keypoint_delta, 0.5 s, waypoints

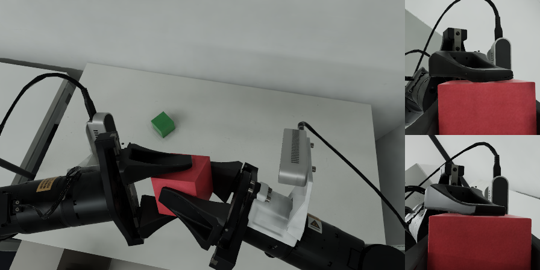R -22 292 72, -90 -6 42, 32 56 76, 48. L -22 294 72, 99 -2 15, -11 -77 63, 48. Camera 749, 0 91 41, 100 0 0

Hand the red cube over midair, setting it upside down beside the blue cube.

R500499498514525531487477467 L502500502495470527505526471
